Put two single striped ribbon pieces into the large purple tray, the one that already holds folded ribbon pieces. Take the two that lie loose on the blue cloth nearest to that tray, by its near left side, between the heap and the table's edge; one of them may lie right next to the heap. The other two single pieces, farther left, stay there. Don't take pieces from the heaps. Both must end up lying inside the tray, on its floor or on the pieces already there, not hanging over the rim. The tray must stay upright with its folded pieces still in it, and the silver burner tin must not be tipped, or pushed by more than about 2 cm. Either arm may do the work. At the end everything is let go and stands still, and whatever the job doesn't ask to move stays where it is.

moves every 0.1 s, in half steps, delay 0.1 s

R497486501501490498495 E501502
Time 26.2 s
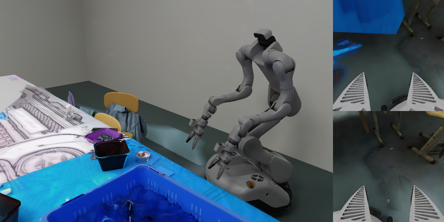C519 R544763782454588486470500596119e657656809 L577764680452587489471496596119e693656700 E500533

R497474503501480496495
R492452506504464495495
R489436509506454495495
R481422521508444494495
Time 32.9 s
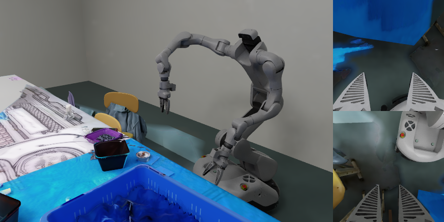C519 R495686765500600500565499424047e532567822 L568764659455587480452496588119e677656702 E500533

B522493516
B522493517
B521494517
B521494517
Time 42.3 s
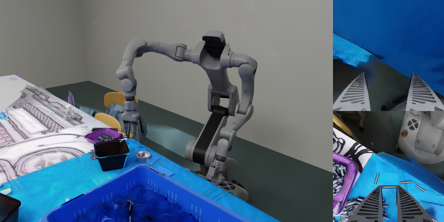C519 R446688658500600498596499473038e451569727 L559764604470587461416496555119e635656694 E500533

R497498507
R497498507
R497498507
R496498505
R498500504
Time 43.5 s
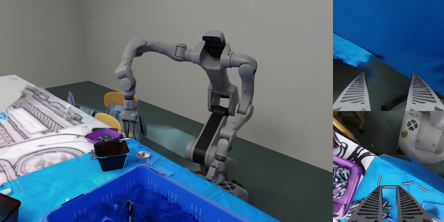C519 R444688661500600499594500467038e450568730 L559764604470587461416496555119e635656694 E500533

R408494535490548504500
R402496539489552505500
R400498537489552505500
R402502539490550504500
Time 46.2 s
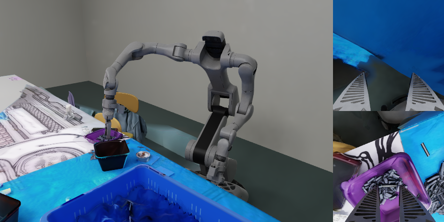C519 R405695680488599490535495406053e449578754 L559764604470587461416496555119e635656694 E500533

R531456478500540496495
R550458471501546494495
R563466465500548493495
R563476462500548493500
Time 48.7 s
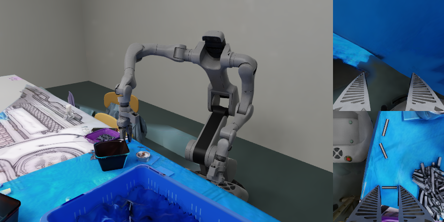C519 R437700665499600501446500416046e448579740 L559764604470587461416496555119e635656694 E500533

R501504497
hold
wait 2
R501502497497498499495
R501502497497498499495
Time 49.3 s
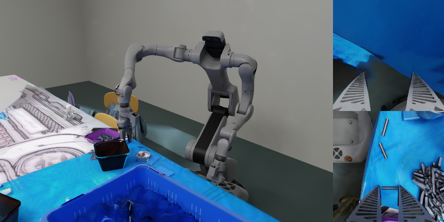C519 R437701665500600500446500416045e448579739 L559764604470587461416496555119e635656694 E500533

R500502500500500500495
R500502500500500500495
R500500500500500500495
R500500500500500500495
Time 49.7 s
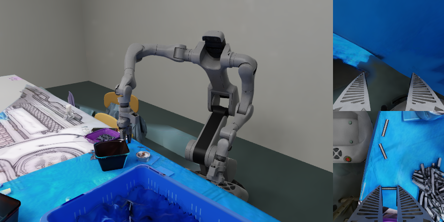C519 R438701665500600500446500416038e448579740 L559764604470587461416496555119e635656694 E500533

R500502500500500500495
R500502500500500500495
R500486500500500500509
R500472500
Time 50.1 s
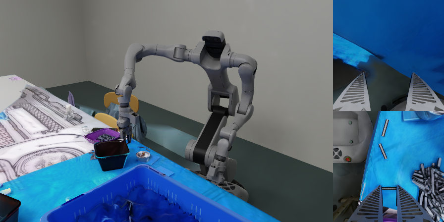C519 R438700665500600500447500415038e448579740 L559764604470587461416496555119e635656694 E500533

R497450499
R494438502
R493446500
R493458500
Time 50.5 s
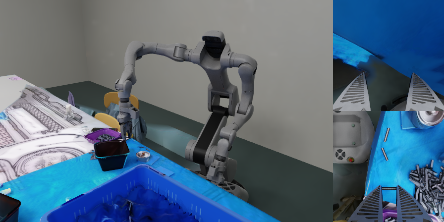C519 R439692664500600500447500415038e448575742 L559764604470587461416496555119e635656694 E500533

R492478503
R492492503
R495498503
R495498503
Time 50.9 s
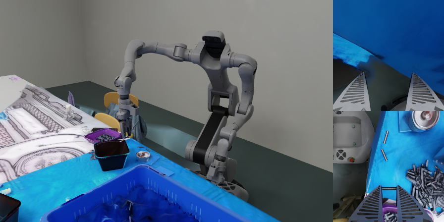C519 R438688664500600499447500415038e448574743 L559764604470587461416496555119e635656694 E500533

R495498503
R495498503
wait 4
R474498504498500504500
R450498511494500506500
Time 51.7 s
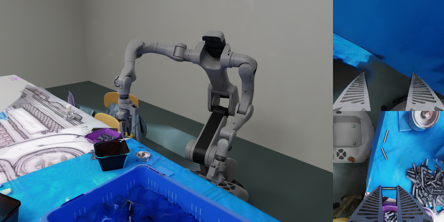C519 R437688665499600500447499416038e448574743 L559764604470587461416496555119e635656694 E500533

R423496513491500508500
R405496515489500509500
R398500515489500512500
R399506517489498512500
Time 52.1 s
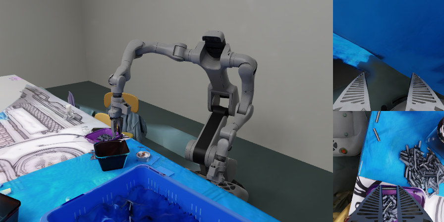C519 R420687669492600495447491416038e449575750 L559764604470587461416496555119e635656694 E500533

R416518513489498509500
R429530512489500509500
R463542512493500507500
R488544510496500505500
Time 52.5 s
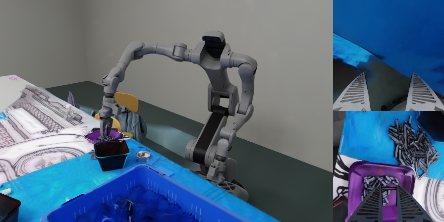C519 R402690671484598487448480417038e449578755 L559764604470587461416496555119e635656694 E500533

R500528504
R505514504
R504506502
R503506501
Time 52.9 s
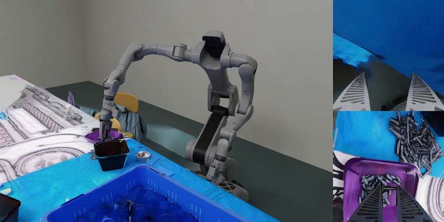C519 R401694672482597486448478417038e450579756 L559764604470587461416496555119e635656694 E500533

R503506501
R504506500
R503504501
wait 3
R502502499499500498517
R502502499499500498517
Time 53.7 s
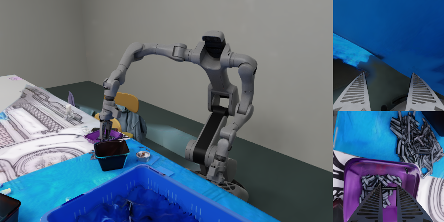C519 R401695672482597486449478417041e450580756 L559764604470587461416496555119e635656694 E500533

R502500499500500500510
hold
hold
hold
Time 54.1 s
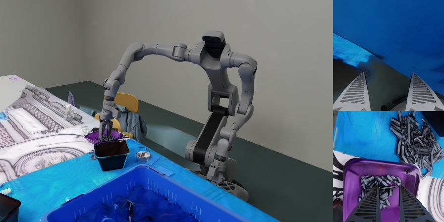C519 R401695672482597485449478417052e450580756 L559764604470587461416496555119e635656694 E500533

hold
R506458506
R512414511
R520402516
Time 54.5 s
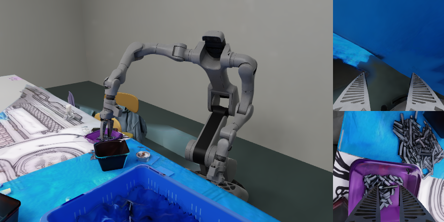C519 R403691674483598487449480416053e450579758 L559764604470587461416496555119e635656694 E500533

R531412523
R519448512
R501474494
R496492498
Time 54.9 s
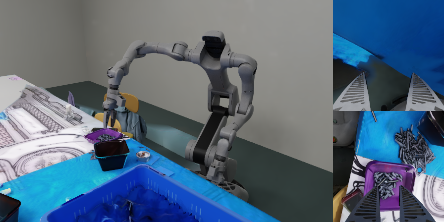C519 R408678677483597486449479417053e453578767 L559764604470587461416496555119e635656694 E500533

R497494499
R497496499
R497496499
R497498499
hold
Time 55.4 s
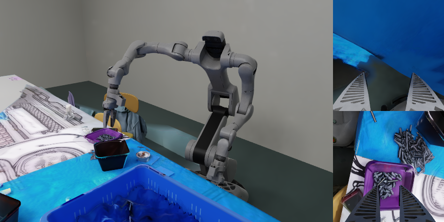C519 R408678677483597485449478417053e453578767 L559764604470587461416496555119e635656694 E500533

hold
hold
hold
hold
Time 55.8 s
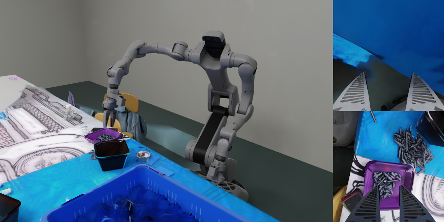C519 R408678677482597485449478417053e453578767 L559764604470587461416496555119e635656694 E500533

hold
hold
hold
hold
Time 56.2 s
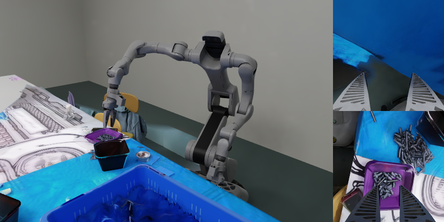C519 R408678677482597485449478417053e453578767 L559764604470587461416496555119e635656694 E500533

hold
hold
hold
hold
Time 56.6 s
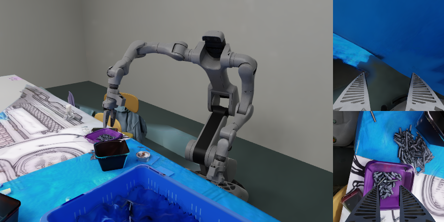C519 R408678677482597485449478417053e453578767 L559764604470587461416496555119e635656694 E500533

done
